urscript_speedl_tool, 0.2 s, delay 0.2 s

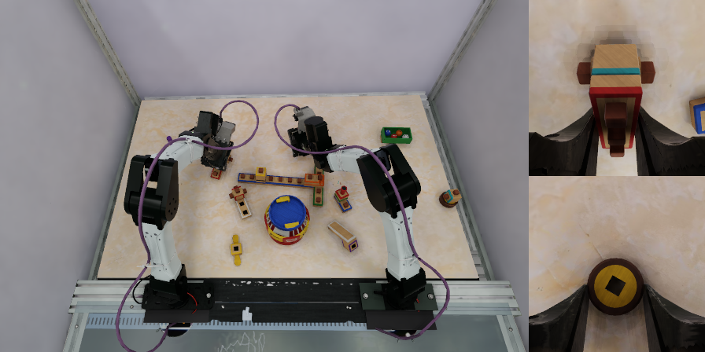R 90 936 674, -32 53 78, 92 0 38, 51. L -187 937 584, 17 90 41, 93 0 -38, 31. Camera 959, -3 87 50, 100 4 0

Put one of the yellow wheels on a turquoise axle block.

speedl(in_tool([0.148, -0.154, -0.094, 0.59, 0.52, -0.83]), a=5) # right
rq_move(154) # right
speedl(in_tool([-0.011, 0.003, -0.002, -0.02, -0.02, 0.00]), a=5) # left
rq_move(209) # left
